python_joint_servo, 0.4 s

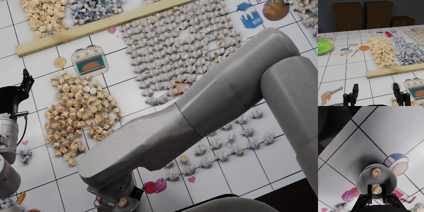R joints 77 4 -112 -101 7 50 57, 233 45 39, 0 0 -100, 68 74 0, 19. L joints 0 12 2 -102 -11 28 -5, 563 210 155, 95 -18 -27, -18 -98 1, 70. Camera 110 7 877, 34 -13 -93, -36 -93 0
right.servo_j([1.344, 0.070, -1.951, -1.761, 0.117, 0.873, 1.001])
right.gripper.move(0.019)
left.servo_j([-0.007, 0.203, 0.040, -1.784, -0.194, 0.486, -0.094])
left.gripper.move(0.070)

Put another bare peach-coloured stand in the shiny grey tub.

right.gripper.move(0.031)
